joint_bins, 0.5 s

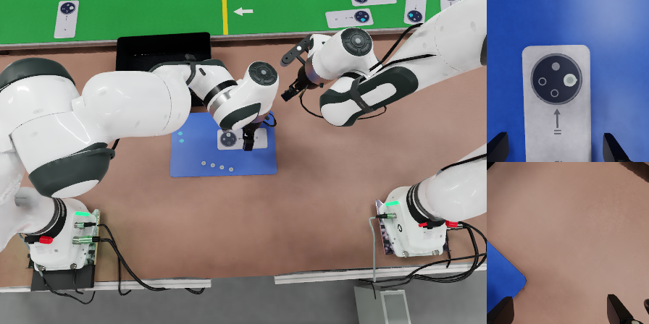R joints 23 5 16 -152 -6 178 3, 382 -190 108, 25 23 -94, 67 -74 0, 90. L joints -86 37 20 -105 -13 135 -147, 256 -32 32, -1 11 -99, 100 -2 -2, 90. Camera -158 -8 1029, 31 -1 -95, -4 -100 0

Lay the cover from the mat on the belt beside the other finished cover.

149 137 85 149 65 112 238 255 124 140 132 138 122 126 130 254
